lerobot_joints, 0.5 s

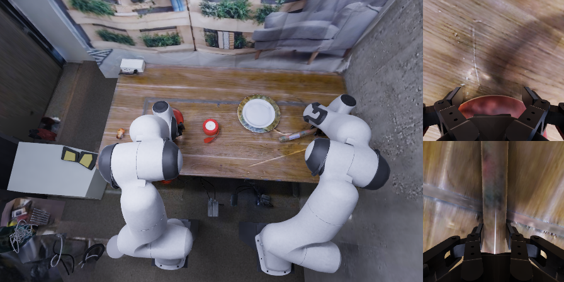R joints -15 39 -10 -105 10 143 -3, 584 -514 30, -1 0 -100, -95 -30 1, 31. L joints -1 27 6 -130 -7 157 120, 528 300 21, 0 0 -100, -42 91 0, 85. Camera 76 54 1163, 35 2 -94, 4 -100 -1
{"right_j1.pos": -14.7, "right_j2.pos": 39.0, "right_j3.pos": -9.7, "right_j4.pos": -105.2, "right_j5.pos": 10.2, "right_j6.pos": 143.1, "right_j7.pos": -3.4, "right_grip.pos": 36, "left_j1.pos": -1.2, "left_j2.pos": 27.1, "left_j3.pos": 6.1, "left_j4.pos": -130.3, "left_j5.pos": -6.7, "left_j6.pos": 157.3, "left_j7.pos": 120.4, "left_grip.pos": 100}

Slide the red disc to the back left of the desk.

{"right_j1.pos": -13.6, "right_j2.pos": 34.9, "right_j3.pos": -10.1, "right_j4.pos": -107.8, "right_j5.pos": 9.4, "right_j6.pos": 141.5, "right_j7.pos": -2.2, "right_grip.pos": 0, "left_j1.pos": -0.3, "left_j2.pos": 29.4, "left_j3.pos": 6.1, "left_j4.pos": -125.7, "left_j5.pos": -6.8, "left_j6.pos": 154.9, "left_j7.pos": 121.2, "left_grip.pos": 100}
